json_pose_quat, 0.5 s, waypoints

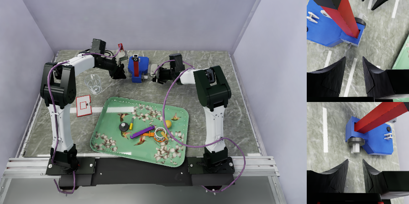R 476 -49 58, 31 85 -44, 87 -6 50, 33. L 478 106 82, 23 -78 -59, -96 -29 0, 37. Camera -197 -38 878, 53 -2 -85, -1 -100 1
{"right": {"position": [0.476, -0.049, 0.058], "rotation": [0.166, -0.525, -0.666, -0.503], "gripper": 0.033}, "left": {"position": [0.478, 0.106, 0.082], "rotation": [0.273, 0.716, -0.529, 0.365], "gripper": 0.037}}

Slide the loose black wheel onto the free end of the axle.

{"right": {"position": [0.474, -0.052, 0.064], "rotation": [0.169, -0.520, -0.668, -0.505]}, "left": {"position": [0.427, 0.109, 0.107], "rotation": [0.341, 0.840, -0.349, 0.238], "gripper": 0.038}}
